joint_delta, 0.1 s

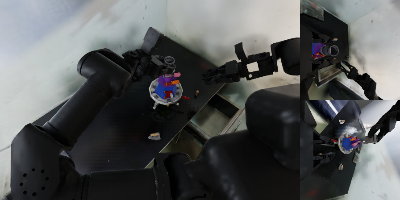R joints 65 -113 -73 -131 -94 31 4, 419 -44 181, 35 74 -58, 91 -42 1, 26. L joints 34 102 57 -126 96 39 -19, 443 141 284, 44 -74 -52, -87 -49 -4, 41. Camera -29 326 767, 54 -12 -83, -21 -98 1

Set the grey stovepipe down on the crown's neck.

R500500500500500500500501 L512505494503501484502459
